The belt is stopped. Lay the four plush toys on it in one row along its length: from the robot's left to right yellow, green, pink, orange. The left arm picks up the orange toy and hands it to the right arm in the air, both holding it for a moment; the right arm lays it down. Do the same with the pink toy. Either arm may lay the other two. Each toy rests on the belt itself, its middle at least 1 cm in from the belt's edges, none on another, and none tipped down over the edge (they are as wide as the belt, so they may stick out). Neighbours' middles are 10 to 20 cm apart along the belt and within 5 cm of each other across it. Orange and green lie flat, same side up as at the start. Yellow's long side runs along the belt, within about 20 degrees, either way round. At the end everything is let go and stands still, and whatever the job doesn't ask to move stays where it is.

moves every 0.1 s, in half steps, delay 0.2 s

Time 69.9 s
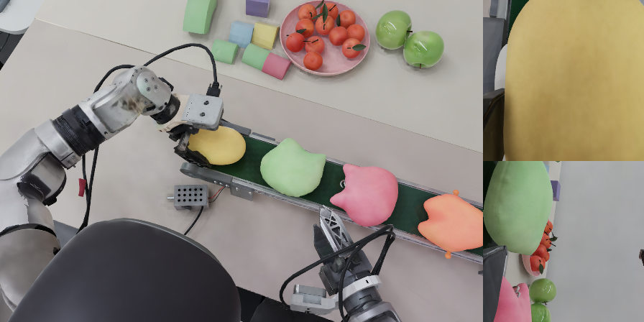C570 R527644282465522591493402521069e529638199 L488662317559579481474497404067e430621291

L515504505
L515504505
L511498507
L507496506
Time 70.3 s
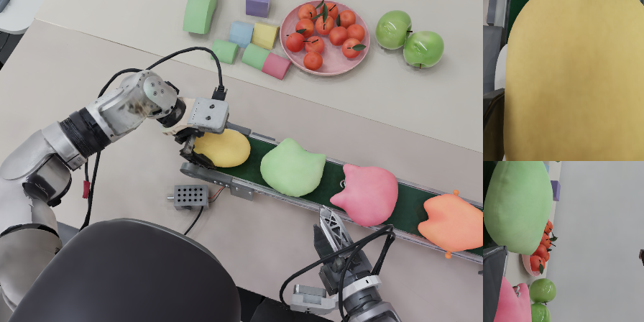C570 R527644282465522591493402521069e529638199 L490663316559578482474497403067e431621291

L505494507
L505494507
L505494507
L505494507
L505494507
L505494507
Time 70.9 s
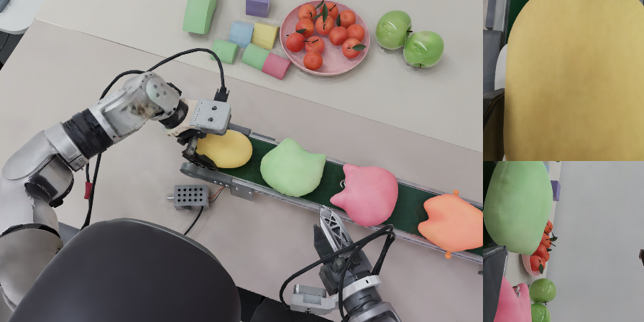C570 R527644282465522591493402521069e529638199 L490664316559578482474497403067e432622291

L501494504
L501496502
hold
hold
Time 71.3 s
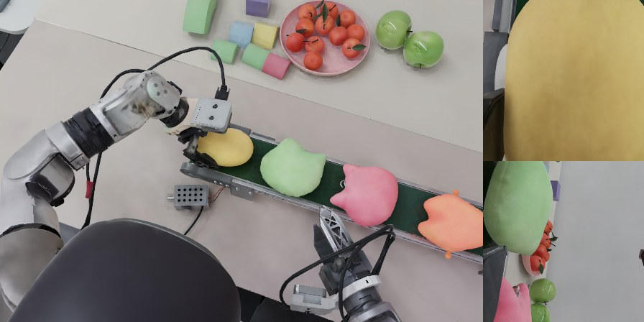C570 R527644282465522591493402521069e529638199 L491663317560578483475498403067e432622292

L501498502500502500518
L500498500500502500518
L500500500500500500512
hold
hold
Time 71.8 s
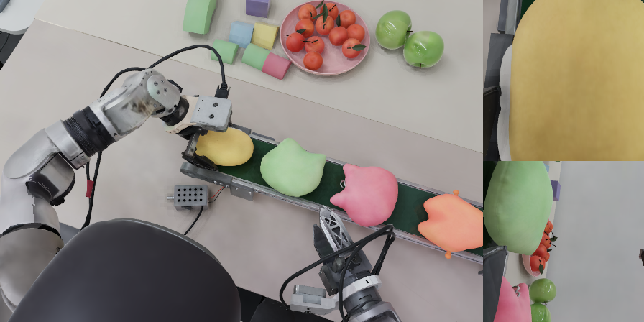C570 R527644282465522591493402521069e529638199 L491663317560578483474498403084e432621292

hold
hold
L492490501
L488478502
L481458505
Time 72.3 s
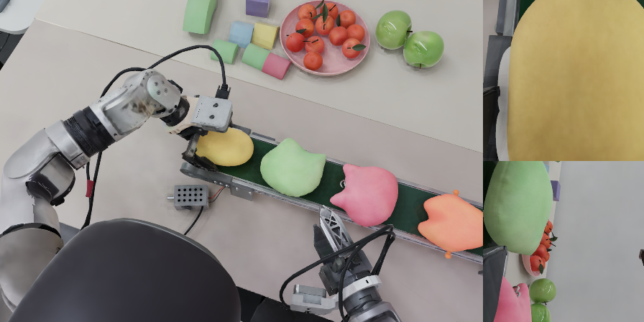C570 R527644282465522591493402521069e529638199 L491663317559579483474499403084e431621292

L479440506
L476426509
L477422507
L479408506
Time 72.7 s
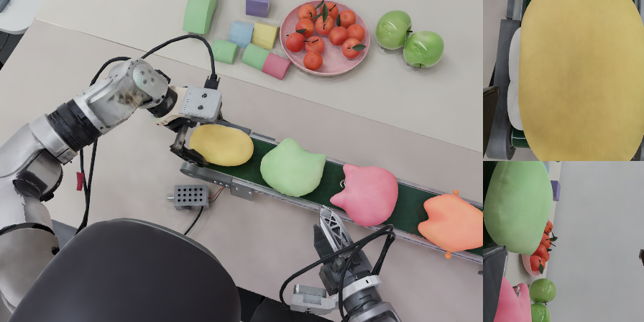C570 R527644282465522591493402521069e529638199 L485655319558579484475498403084e428616292

L481398505
L491430503
L497470499
L502494499
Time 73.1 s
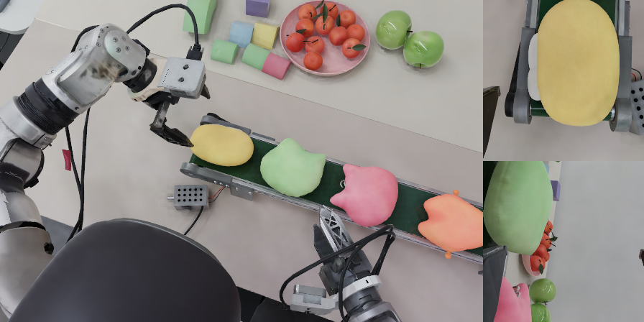C570 R527644282465522591493402521069e529638199 L482639320559579484474499403084e426610293

L503494501
L503494501
L503494501
L503494501
L503496501
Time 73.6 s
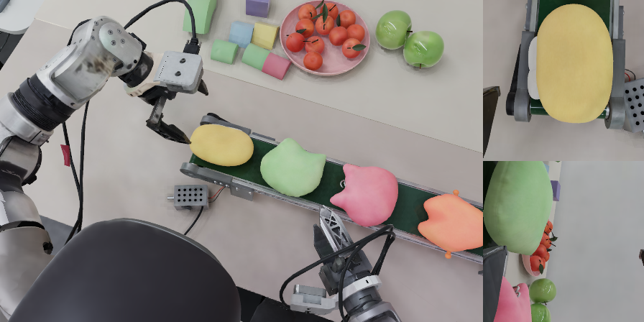C570 R527644282465522591493402521069e529638199 L482639320559579483475498403084e426609293

hold
hold
hold
hold
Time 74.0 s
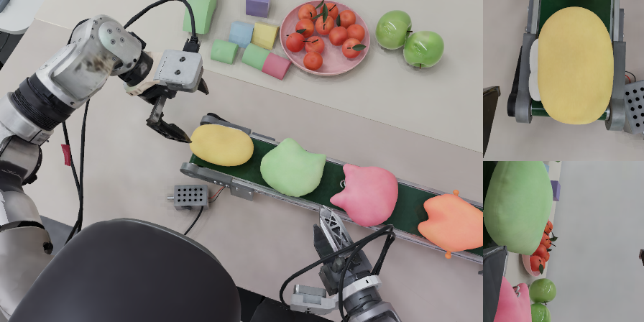C570 R527644282465522591493402521069e529638199 L482639320560579483475498403084e426609293

hold
hold
hold
hold
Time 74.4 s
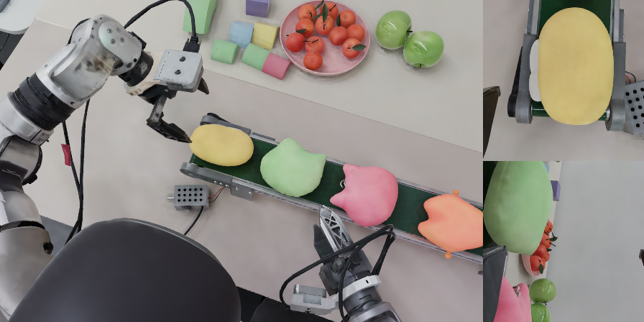C570 R527644282465522591493402521069e529638199 L482639320560578483475498403084e426609293

hold
hold
hold
hold
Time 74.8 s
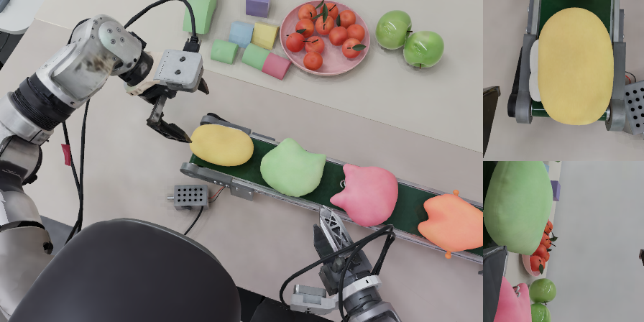C570 R527644282465522591493402521069e529638199 L482639320560578483475498403084e426609293

hold
hold
hold
hold
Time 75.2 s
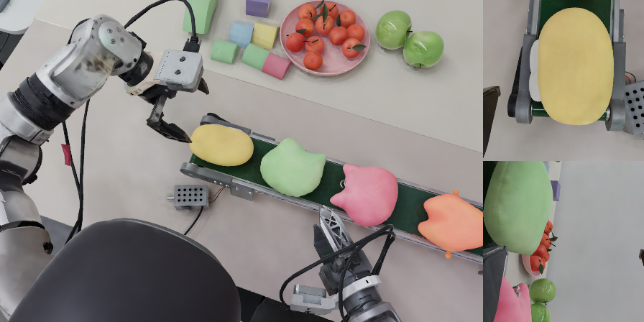C570 R527644282465522591493402521069e529638199 L482639320560578483475498403084e426609293

done
